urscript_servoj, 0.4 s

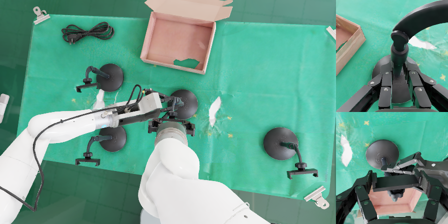R joints 141 -77 -128 82 -68 -49 -28, 473 -66 198, 22 15 -96, 5 98 17, 75. L joints -97 77 115 -24 9 49 10, 544 -72 97, 23 -73 -64, -95 -31 1, 16. Camera 454 -192 969, 6 18 -98, 2 -98 -18
servoj([2.4536, -1.3435, -2.2255, 1.4259, -1.1868, -0.8467, -0.4839]) # right
rq_move(64) # right
servoj([-1.6897, 1.3475, 2.0027, -0.4148, 0.1654, 0.8593, 0.1676]) # left
rq_move(215) # left

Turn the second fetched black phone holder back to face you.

servoj([2.4559, -1.3385, -2.2190, 1.4261, -1.1850, -0.8427, -0.4859]) # right
rq_move(113) # right
servoj([-1.6871, 1.3543, 1.9990, -0.3928, 0.1622, 0.8710, 0.1724]) # left
rq_move(230) # left
